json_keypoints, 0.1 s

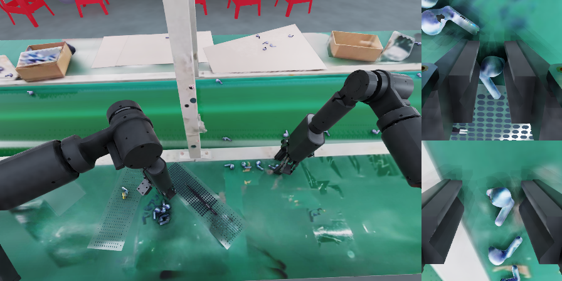R 641 -258 18, 4 19 -98, -98 20 0, 39. L 541 101 15, 0 -1 -100, 65 76 -1, 16. Base. Camera 308 -45 613, 58 1 -81, 1 -100 -1
{"right": {"points": [636.2, -280.5, 135.4, 669.8, -263.7, 17.7, 612.4, -251.8, 17.6]}, "left": {"points": [541.1, 102.1, 135.0, 552.6, 115.0, 14.9, 529.2, 87.6, 15.2]}, "base": [0.0, 0.0, 0.000]}

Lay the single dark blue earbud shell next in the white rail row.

{"right": {"points": [635.4, -280.6, 137.1, 669.2, -264.0, 19.3, 610.3, -251.8, 19.4]}, "left": {"points": [541.2, 102.2, 135.0, 551.5, 113.7, 14.9, 530.4, 89.1, 15.1]}}
